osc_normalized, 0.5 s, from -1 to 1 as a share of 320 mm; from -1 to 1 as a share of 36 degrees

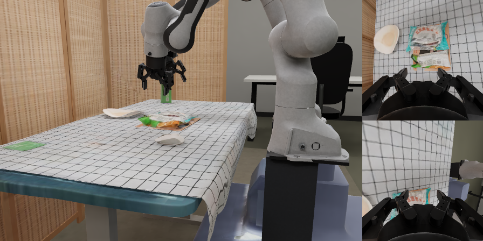R 519 -217 149, -48 3 -88, -88 4 48, 78. L 511 78 152, 18 -33 -92, -97 8 -22, 85. Camera 43 1215 286, 30 -93 -20, -95 -30 0

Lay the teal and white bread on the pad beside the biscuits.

[0.001, -0.001, 0.001, 0.005, -0.007, 0.001, -1.00, -0.006, 0.002, 0.004, 0.010, -0.006, 0.001, -1.00]
